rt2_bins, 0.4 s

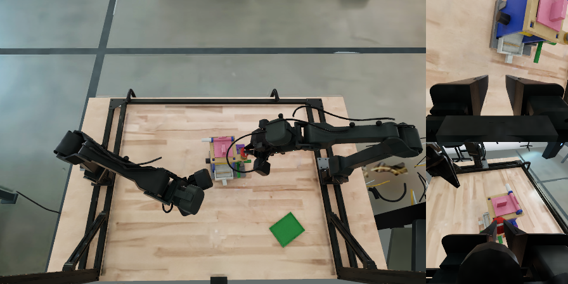R 45 -100 204, 14 71 -69, 98 -19 0, 11. L -66 82 162, 35 -42 -84, 20 -84 50, 22. Camera -302 28 1027, 42 -1 -91, 0 -100 1

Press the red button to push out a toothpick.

0 127 128 128 128 128 128 222 128 128 128 128 128 128 181
